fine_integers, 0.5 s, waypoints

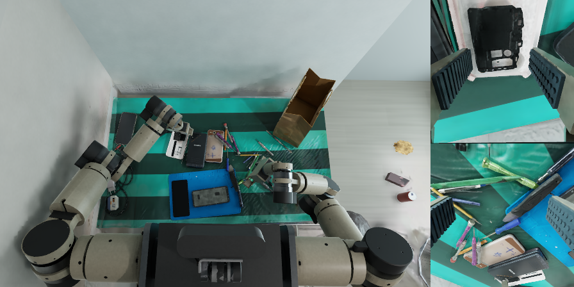R 300 -138 100, 13 18 -97, -80 60 0, 75. L 503 170 33, 23 6 -97, 19 98 11, 52. Camera 72 13 1226, 30 0 -95, 2 -100 1
29975,-13811,10014,-13094,26309,1540,7515,50254,17035,3303,2912,28951,1282,5154

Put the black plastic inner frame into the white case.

29986,-13812,10007,-13068,26321,1537,7558,47535,15841,8932,2877,28937,1241,5089
